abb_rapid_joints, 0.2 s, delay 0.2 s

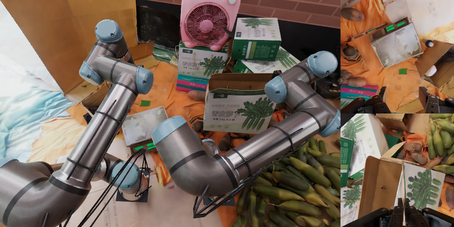R joints 29 -119 110 -98 -69 -156, 371 -417 581, 44 -7 -89, -89 -16 -43, 5. L joints 68 -117 105 -96 -85 -19, 399 234 591, 31 -3 -95, 4 100 -2, 61. Camera -195 43 1211, 54 0 -84, 4 -100 2
T_ROB_R: MoveAbsJ [29.2,-119.1,110.0,-98.1,-69.1,-155.7], vmax, fine, tool0;
T_ROB_R: g_MoveTo 5.2;
T_ROB_L: MoveAbsJ [68.5,-116.8,104.8,-95.6,-85.1,-18.6], vmax, fine, tool0;
T_ROB_L: g_MoveTo 60.8;

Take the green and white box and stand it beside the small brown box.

T_ROB_R: MoveAbsJ [55.7,-127.5,116.0,-105.3,-77.0,-130.7], vmax, fine, tool0;
T_ROB_R: g_MoveTo 0.4;
T_ROB_L: MoveAbsJ [64.1,-95.9,88.7,-81.4,-95.2,-21.3], vmax, fine, tool0;
T_ROB_L: g_MoveTo 60.2;
